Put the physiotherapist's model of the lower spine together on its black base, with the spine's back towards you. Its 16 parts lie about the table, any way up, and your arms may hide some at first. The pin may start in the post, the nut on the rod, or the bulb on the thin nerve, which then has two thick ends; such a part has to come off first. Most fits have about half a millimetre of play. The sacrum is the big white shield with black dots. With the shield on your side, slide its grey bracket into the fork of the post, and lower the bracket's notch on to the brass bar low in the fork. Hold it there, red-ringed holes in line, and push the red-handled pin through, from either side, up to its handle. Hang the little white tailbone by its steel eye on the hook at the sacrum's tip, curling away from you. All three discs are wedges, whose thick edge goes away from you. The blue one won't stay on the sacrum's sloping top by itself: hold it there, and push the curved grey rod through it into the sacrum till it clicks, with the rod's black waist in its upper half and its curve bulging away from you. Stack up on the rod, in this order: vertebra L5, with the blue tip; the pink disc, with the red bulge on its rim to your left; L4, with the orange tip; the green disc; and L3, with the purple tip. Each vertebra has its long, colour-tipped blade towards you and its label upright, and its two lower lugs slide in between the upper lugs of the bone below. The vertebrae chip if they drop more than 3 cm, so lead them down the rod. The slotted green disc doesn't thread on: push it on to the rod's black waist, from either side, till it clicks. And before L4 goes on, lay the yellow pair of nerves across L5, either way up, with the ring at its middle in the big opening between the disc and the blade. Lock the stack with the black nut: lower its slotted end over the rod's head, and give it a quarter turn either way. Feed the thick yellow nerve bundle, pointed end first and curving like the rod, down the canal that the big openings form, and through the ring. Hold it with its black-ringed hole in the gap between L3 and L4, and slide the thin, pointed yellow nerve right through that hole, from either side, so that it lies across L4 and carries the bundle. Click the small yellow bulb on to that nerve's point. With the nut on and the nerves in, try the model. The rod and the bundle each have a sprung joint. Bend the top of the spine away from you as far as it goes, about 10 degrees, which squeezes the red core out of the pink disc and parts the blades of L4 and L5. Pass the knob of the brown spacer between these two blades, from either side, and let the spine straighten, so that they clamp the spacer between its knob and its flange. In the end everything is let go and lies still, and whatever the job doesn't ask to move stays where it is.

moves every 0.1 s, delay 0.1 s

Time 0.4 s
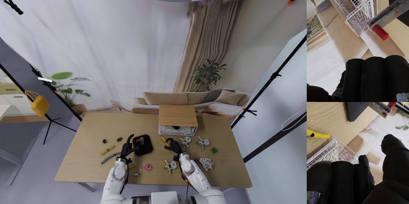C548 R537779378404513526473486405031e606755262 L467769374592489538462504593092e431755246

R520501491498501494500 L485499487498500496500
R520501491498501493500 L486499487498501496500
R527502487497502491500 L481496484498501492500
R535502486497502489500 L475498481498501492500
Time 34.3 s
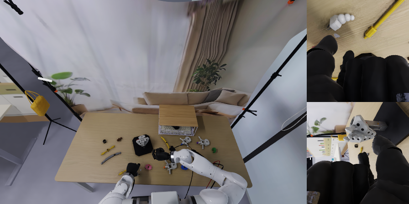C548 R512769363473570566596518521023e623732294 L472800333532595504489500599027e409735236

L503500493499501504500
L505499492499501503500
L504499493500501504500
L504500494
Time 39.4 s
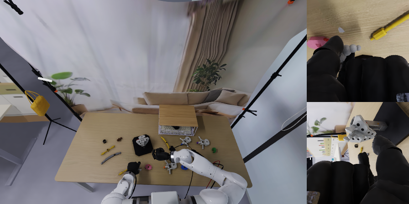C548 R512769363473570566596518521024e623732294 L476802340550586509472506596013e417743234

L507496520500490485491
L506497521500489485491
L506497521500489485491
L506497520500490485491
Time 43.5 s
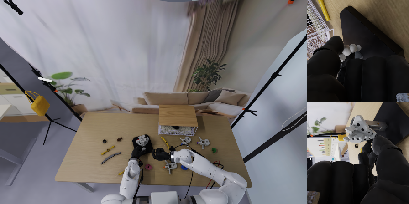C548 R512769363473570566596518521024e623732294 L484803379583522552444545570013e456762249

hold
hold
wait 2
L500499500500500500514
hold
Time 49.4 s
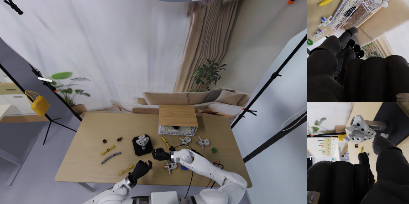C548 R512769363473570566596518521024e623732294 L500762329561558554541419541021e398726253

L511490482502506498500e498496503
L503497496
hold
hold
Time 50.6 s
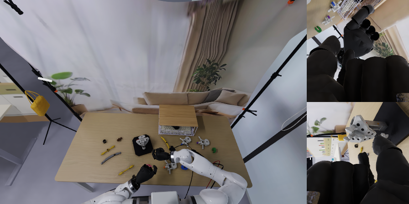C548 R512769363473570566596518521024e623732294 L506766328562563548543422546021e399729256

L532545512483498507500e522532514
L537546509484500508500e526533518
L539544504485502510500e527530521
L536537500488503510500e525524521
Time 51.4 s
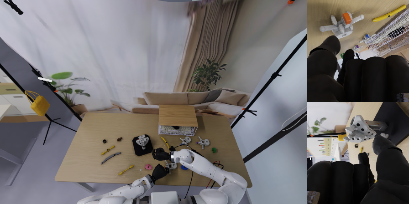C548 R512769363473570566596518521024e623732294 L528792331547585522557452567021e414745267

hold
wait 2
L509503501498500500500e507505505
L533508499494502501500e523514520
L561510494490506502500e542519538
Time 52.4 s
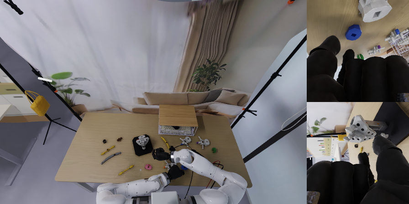C548 R512769363473570566596518521024e623732294 L560797326542591502568467565021e434752287

L503502500
hold
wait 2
L502503500501501502500e504501502
L508510500503502507500e514502505
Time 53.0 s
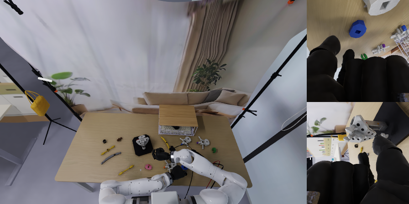C548 R512769363473570566596518521024e623732294 L560798327540592502570469564021e439753290

L515517502507503514500e527503510
L520519506512503520500e539503513
L521516512515502523500e547501514
L521508517518501523500e549498513
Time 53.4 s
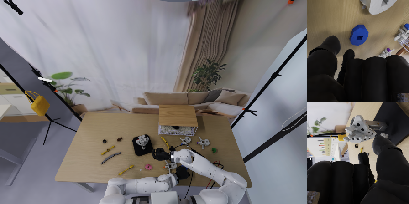C548 R512769363473570566596518521024e623732294 L567805330513598515579481558021e451753295

L518497522520499521500e548494511
L515489522519497518500e543492509
L511485519516497514500e534492506
L507488512510498508500e521495503
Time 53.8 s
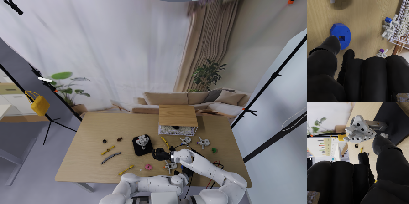C548 R512769363473570566596518521024e623732294 L572802339485591539581489557021e467751299

L503495505504499503500e508498501
hold
hold
hold
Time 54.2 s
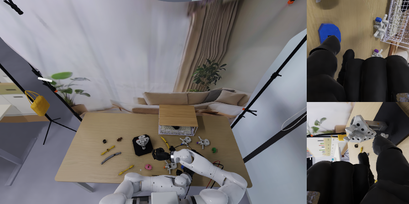C548 R512769363473570566596518521024e623732294 L573801340482589542581489557021e471750300

hold
L500500500500500500540
L500500500500500500540
L500500500500500500520
L500500500500500500506
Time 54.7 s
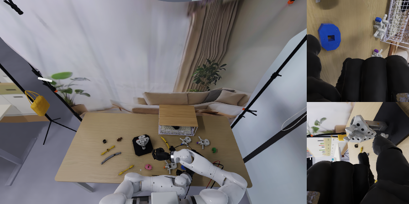C548 R512769363473570566596518521024e623732294 L573801340482589542581489557061e471750300

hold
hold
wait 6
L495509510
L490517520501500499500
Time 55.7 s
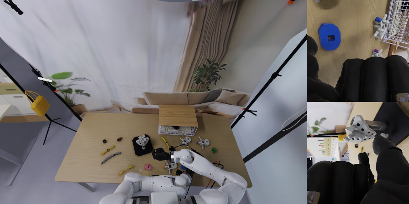C548 R512769363473570566596518521024e623732294 L573801341483589543582488557063e470750300

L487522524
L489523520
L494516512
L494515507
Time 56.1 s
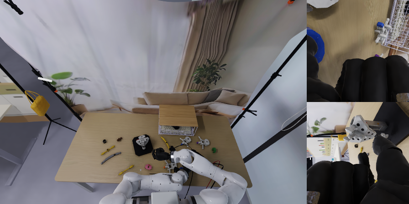C548 R512769363473570566596518521024e623732294 L571807348485588544581485556063e469750300

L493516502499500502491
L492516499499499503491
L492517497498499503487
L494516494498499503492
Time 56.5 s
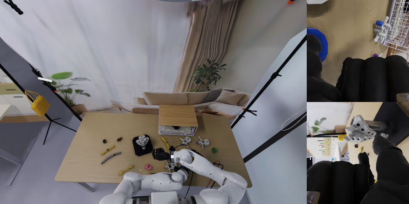C548 R512769363473570566596518521024e623732294 L571808349486588545582485556050e470750300

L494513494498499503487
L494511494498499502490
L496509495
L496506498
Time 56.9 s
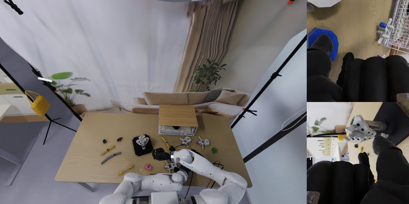C548 R512769363473570566596518521024e623732294 L571810348484588544581486557036e470751299

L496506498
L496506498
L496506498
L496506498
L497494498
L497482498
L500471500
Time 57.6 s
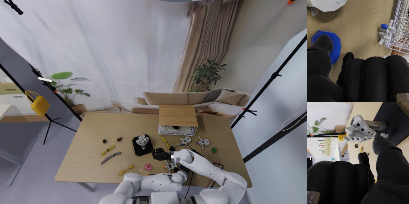C548 R512769363473570566596518521024e623732294 L569808347482589543581489557036e469750300

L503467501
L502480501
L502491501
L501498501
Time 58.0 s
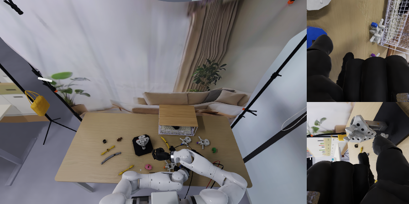C548 R512769363473570566596518521024e623732294 L569801347483589543581488557036e467749302

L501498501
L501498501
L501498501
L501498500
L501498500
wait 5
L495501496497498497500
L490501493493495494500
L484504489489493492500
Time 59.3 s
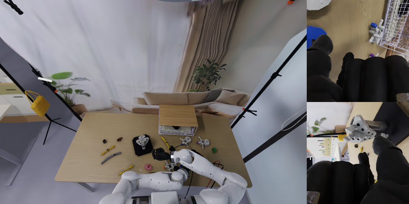C548 R512769363473570566596518521024e623732294 L568800346486591539579487560036e465750300

L482503487487491490500
L480503486487491489500
L480503485487491489500
L480504485487491489500
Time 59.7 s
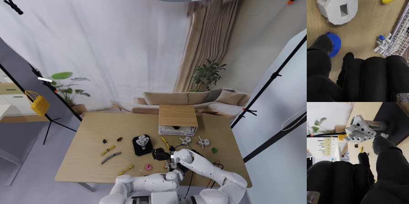C548 R512769363473570566596518521024e623732294 L560801341497598521568487572036e456753295

L481503485487491489500
L481503485486491489500
L481503485486491489500
L480503486486492489500
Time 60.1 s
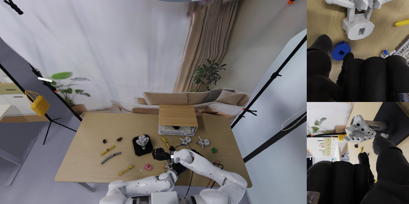C548 R512769363473570566596518521024e623732294 L553802335512599502556491582036e446756288

L480503486486492489500
L480502486486492489500
L480503485486493489500
L479503486485494490500
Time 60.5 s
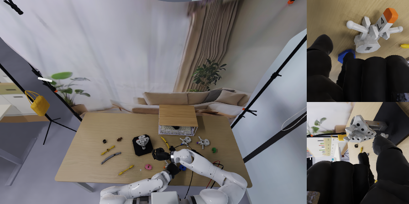C548 R512769363473570566596518521024e623732294 L545803328530594485547500588036e436756279

L479503486485494490500
L479501487486495490500
L479503485485495491500
L479502487484496491500
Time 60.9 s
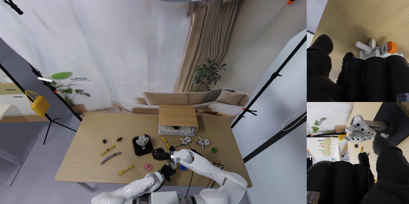C548 R512769363473570566596518521024e624731294 L538804322545583468541513590036e427754271

L480502486484496490500
R512507494499504499540 L480501489485496490500
R524514488498508498540 L480501487485497491500
R518512489498506498525 L487501494492498495500
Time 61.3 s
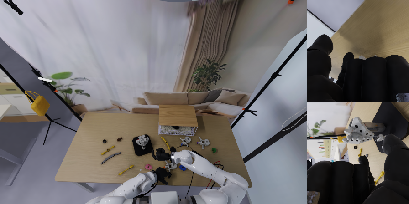C548 R517772362478571567597516515060e625730291 L531803316559565453541527587036e420751265

R517511489499505498510 L490501495494498496500
R523514487499508498500 L491499492491498494500
R527518484498509497500 L488501493490498495500
R518512487498505499500 L491502496494499497500
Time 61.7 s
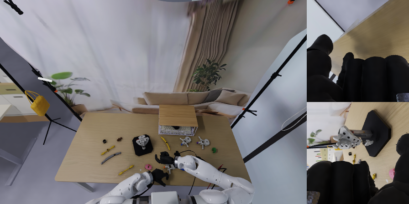C548 R525777358487573567599513505069e630727285 L527802314565555447541533585036e417748262

R515510490498504499500 L493502497495499498500
R515510492499505498500 L494501495494499497500
R513509491499505498500 L493502496495499498500
R510508492499503499500 L494502497496499498500
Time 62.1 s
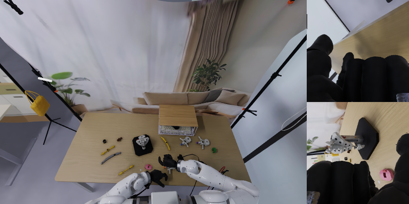C548 R531781355493574567599512498069e633724281 L525802312568548444542537583036e415747261

R509507493499502500500 L495502497497499498500
R508505495499502499500 L495503498497500499500
R507505495499502499500 L496502498497500499500
R505504495499502499500 L497502499
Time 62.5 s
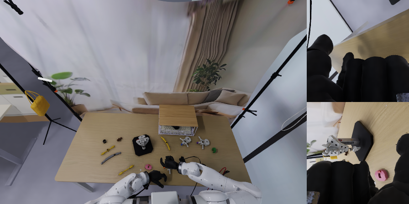C548 R534783353495574567599511495069e634723279 L524801311569544443543539582036e414746260

R506505495499502499500 L497502499498499500500
R506504495500502500500 L497502497497499499500
R504503497 L497502498
R501502498 L497503499
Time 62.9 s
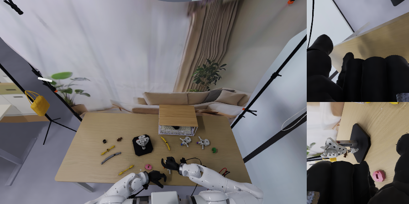C548 R536784352497575567599511492069e635722278 L523801311570542442543540581036e414746260

L498503499
L499503499
L499502499
L499502499
L499502499
L499502499
L499502499
L499502499
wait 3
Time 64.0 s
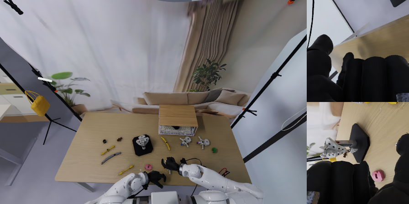C548 R536784352497575567599511492069e635721277 L523802311570541442543540581036e413745260

hold
R512508494499504498500 L496498498496500497500
R524515488498508497500 L493496495491500494500
R528520483497509497500 L490496495490499494500
R518513487498505498500 L493498497494499497500
R518513487498505498500 L493498497494500497500
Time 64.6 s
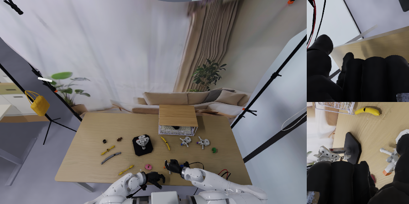C548 R546790348507576565598506482069e637718274 L520800309574529439545546577036e412744259

R524515487498508498500 L493494496491500494500
R528520483497509497500 L491495496490499494500
R518514488498506498500 L493498498494500497500
R519514489498506498500 L493497498494500496500
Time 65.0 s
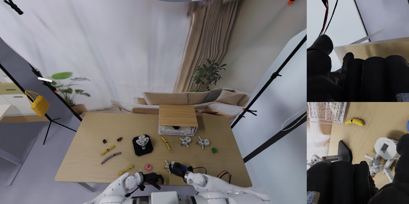C548 R554795343516577562596503471069e639715272 L518798307576516437549550571036e410743258

R525516488499508497500 L493492497491500494500
R530521484498509496500 L490493497490500494500
R518514488498506498500 L494496499494500496500
R517512490498505498500 L492494500492500495500
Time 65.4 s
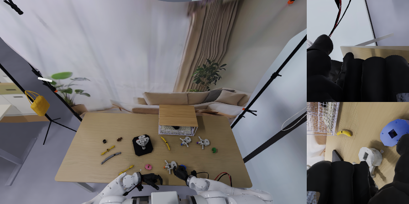C548 R564801339525577559592500461069e639713270 L515795306577502436553554565036e409742258

R521513490498507498500 L490487498487500491500
R516512491498505498500 L486486501485500490500
R506505496 L485485503485500490500
L485484506485500490500
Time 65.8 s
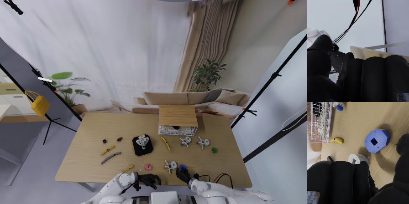C548 R569804336530577556590498456069e640713269 L511789305575476438562557553036e409742259

L485482507485500490500
L485480509486500490500
L483479510486500490500
L481477513486499490500
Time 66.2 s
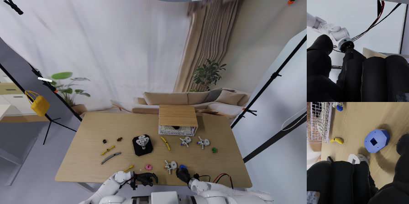C548 R569804336530577556590498456069e640713269 L504780308569450447572556541036e408741260

L480476515485499491500
L481475517486500491500
L481475518488500492500
L486482514492500494500
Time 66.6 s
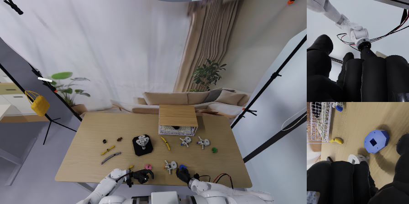C548 R569804336530577556590497456069e640713269 L496769314560431460580552530036e407740261

L488481514492500495500
L489475518489500495500
L489474518490500495500
L492472517491500497500
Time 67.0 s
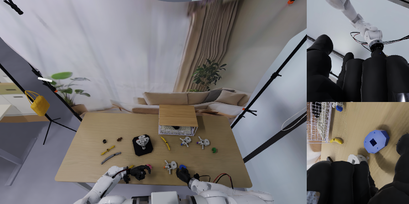C548 R569804336530577556590497456069e640713269 L491761320555421472583550523036e406738262

L495473516491500498500
L497475515493500499500
L498480512495501499500
L498486508497501499500
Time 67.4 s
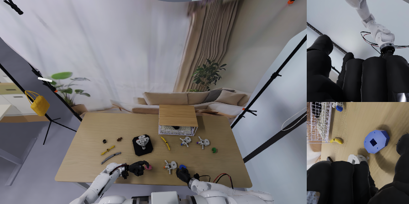C548 R569804336530577556590497456069e640713269 L489752326553417482584551517036e404735262

L499488507497500499500
L500488506
L500489505498500500500
L500490505
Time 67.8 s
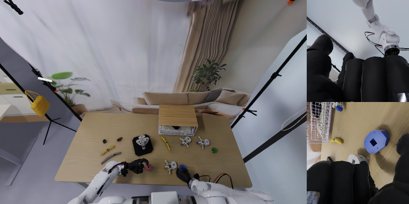C548 R569804336530577556590497456069e640713269 L488749329553416486585551515036e403734263

L500491504498501499500
L500491504
L500491504499500499500
L500492503
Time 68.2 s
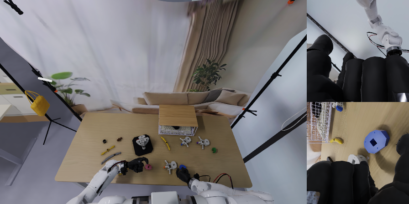C548 R569804336530577556590497456069e640713269 L488746330552416488585551513036e402734263

L500495502
L501497501
L501497500
L501498500
L500498500
L500498500
L501498500
L501498500
L500498500
L500498500
L500498500
L501498500
L501498500
R502506512501499500500 L500498500
R504513524501497501500 L500498500
